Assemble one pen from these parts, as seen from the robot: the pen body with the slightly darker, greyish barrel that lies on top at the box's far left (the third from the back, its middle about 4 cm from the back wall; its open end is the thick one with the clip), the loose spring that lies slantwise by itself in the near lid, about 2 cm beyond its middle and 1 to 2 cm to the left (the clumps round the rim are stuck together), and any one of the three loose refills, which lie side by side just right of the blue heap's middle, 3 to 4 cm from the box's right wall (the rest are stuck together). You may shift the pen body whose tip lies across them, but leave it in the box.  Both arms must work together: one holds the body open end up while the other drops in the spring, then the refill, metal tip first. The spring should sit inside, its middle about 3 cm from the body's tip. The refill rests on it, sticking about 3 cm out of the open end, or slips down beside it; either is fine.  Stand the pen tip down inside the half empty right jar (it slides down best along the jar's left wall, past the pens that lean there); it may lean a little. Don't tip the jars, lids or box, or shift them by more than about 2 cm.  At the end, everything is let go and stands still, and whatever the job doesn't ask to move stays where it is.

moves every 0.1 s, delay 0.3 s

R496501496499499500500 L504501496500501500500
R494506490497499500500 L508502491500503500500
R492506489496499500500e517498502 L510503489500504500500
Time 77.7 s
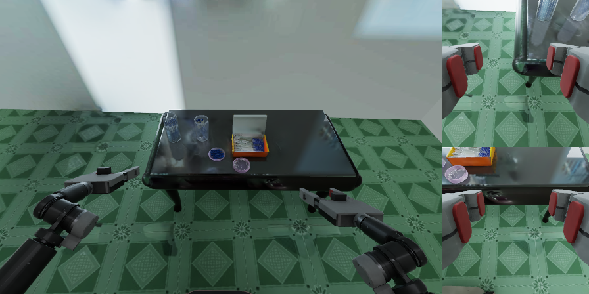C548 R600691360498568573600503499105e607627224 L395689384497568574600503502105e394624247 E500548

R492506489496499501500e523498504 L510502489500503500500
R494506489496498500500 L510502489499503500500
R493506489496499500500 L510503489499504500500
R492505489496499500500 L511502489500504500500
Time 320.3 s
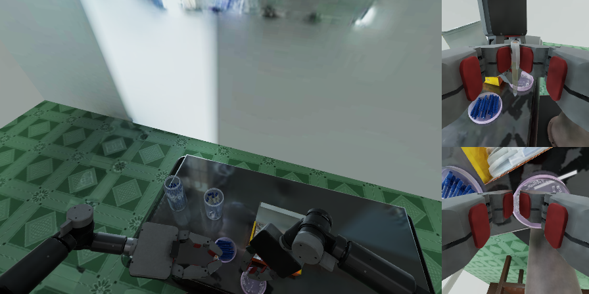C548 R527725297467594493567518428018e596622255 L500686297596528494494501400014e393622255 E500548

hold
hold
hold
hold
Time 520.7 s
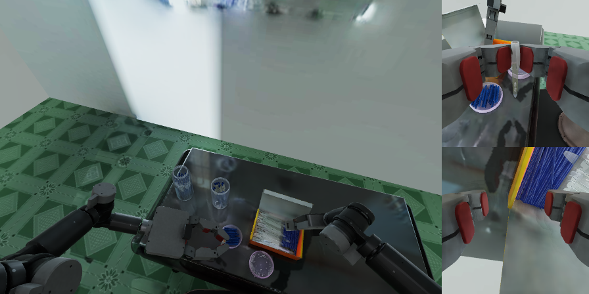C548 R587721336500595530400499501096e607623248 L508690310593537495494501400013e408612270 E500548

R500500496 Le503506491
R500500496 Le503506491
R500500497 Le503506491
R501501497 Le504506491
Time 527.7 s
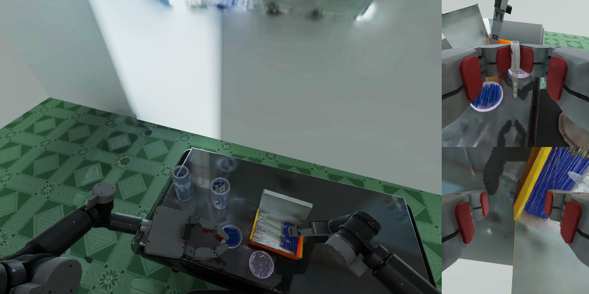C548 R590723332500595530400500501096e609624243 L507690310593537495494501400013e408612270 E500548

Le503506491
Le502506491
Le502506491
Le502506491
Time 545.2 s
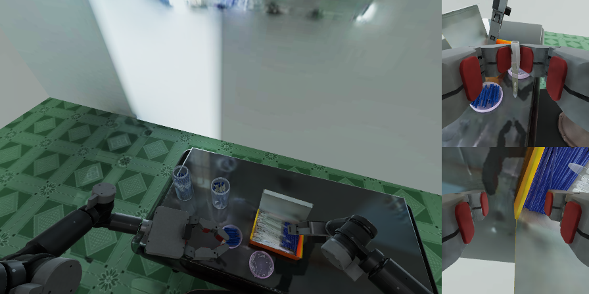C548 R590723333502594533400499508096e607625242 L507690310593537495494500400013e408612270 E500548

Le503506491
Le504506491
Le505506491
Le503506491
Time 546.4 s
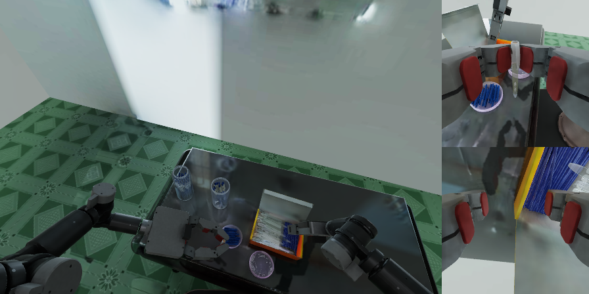C548 R590723333502594533400499508096e607625242 L507690310593537495494501400013e408612270 E500548

Le503506491
Le503506491
Le504506491
Le504506491
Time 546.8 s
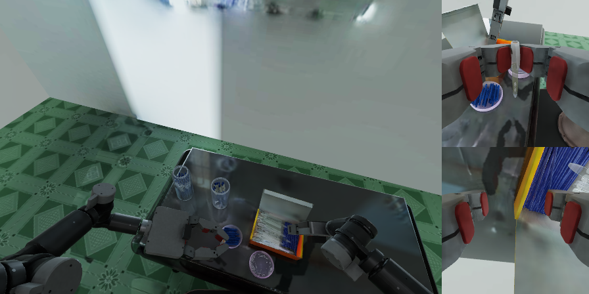C548 R590723333502594533400499508096e607625242 L507690310593537495494500400013e408612270 E500548

Le503506491
Le503506491
Le503506491
Le504506491
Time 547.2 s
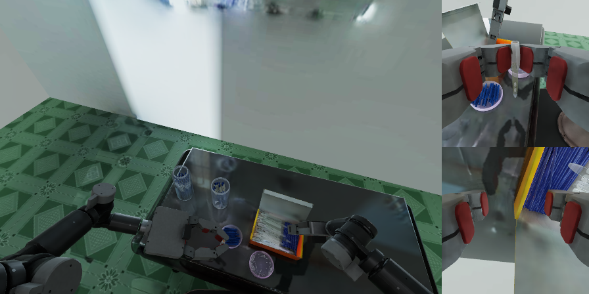C548 R590723333502594533400499508096e607625242 L507691310593537495494500400013e408612270 E500548

Le505506491
Le505506491
R500498500 Le503506490
R500495500 Le503506490
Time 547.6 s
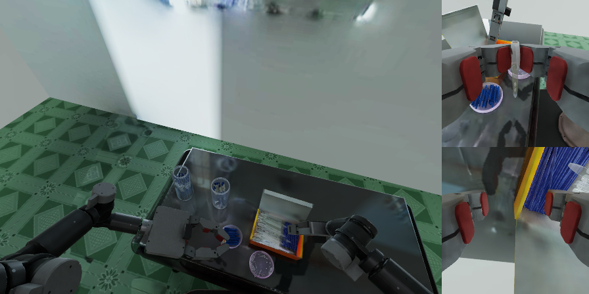C548 R590723333502594533400499508096e607625242 L507690310593537495494501400013e408612271 E500548

R501495503502496500500 Le502506491
R501497506504492500500 Le502506491
R502499505504492500500 Le502506491
R501500502502495500500 Le502506491
R502500502501496500500 Le502506491
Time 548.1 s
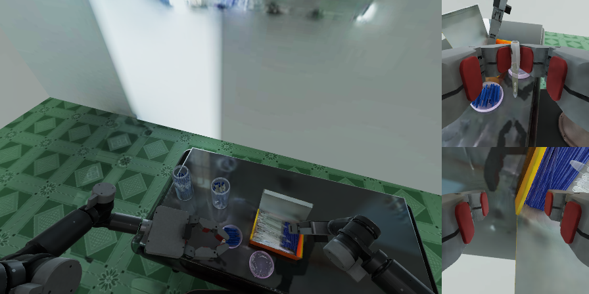C548 R590721334501593536400500502096e609625241 L507690310593537495494501400013e408612271 E500548

R501499505502495500500 Le502506491
R501499505503495500500 Le502506491
R501499503502495500500 Le502506491
R501499502502496500500 Le502506491
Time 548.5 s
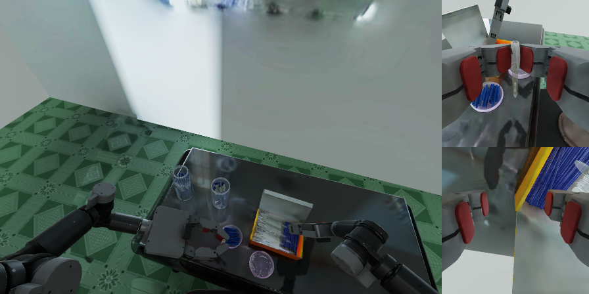C548 R591721336498592539400500494096e613624239 L507690310593537495494501400013e408612271 E500548

R501500503 Le502506491
R501501502 Le503506491
R500500503 Le502506491
R500500503 Le502506491
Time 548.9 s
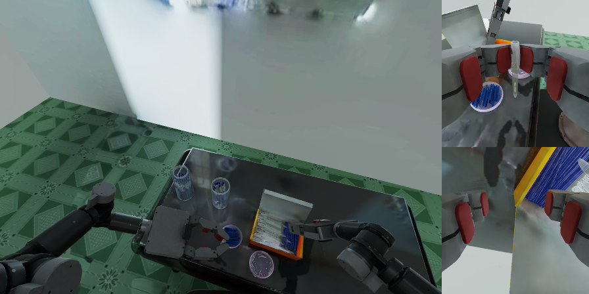C548 R590721337495591541401499488096e616624238 L507690310593537495494501400013e408612271 E500548

R500501503 Le502506491
R500501502 Le502506491
R500500502 Le502506491
R500500503 Le502506491
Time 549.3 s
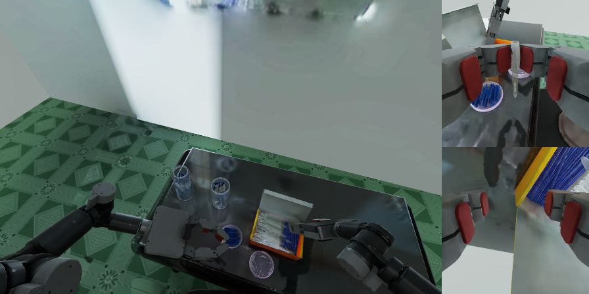C548 R591721338495591541401500488096e616624238 L507690310593537495494501400013e408612271 E500548

R500500503 Le502506491
R500500502 Le502506491
R500501502 Le503506491
R500501502 Le503506491
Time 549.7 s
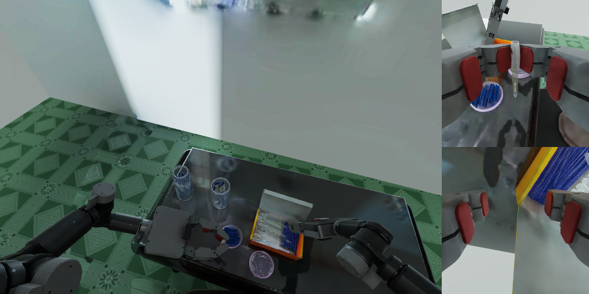C548 R591721339495591541401500488096e616624239 L507690310593537495494501400013e408612270 E500548

R500501501 Le502506491
Le502506491
Le502506491
Le502506491
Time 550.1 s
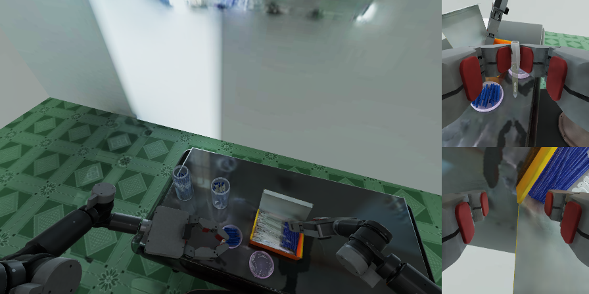C548 R591722339495591541401500488096e615623240 L507690310593537495494501400013e408612270 E500548

Le502506491
Le502506491
Le502506491
R500501500 Le503506491
R500502500 Le503506491
R499503500 Le502506491
R499502500 Le502506491
Le502506491
Le502506491
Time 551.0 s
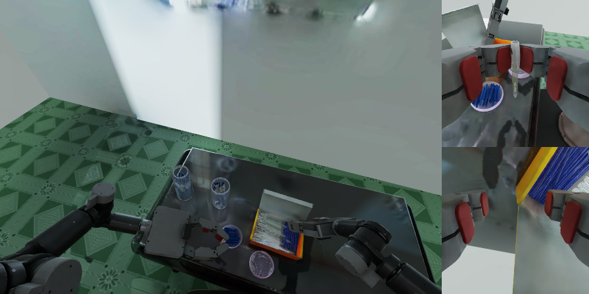C548 R591722339495591541401500488096e615623240 L507690310593537495494501400013e408612270 E500548

Le502506491
Le502506491
Le503506491
Le503506491
Le502506491
Le502506491
R500501500 Le503506491
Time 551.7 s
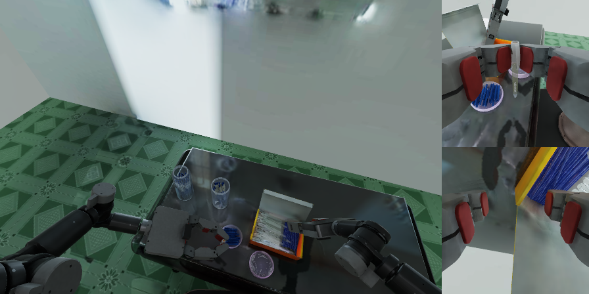C548 R590723339495591541401500488096e615624240 L507690310593537495494501400013e408612270 E500548

R500502500 Le503506491
Le502506491
Le502506491
Le503506491
Le503506491
Le502506491
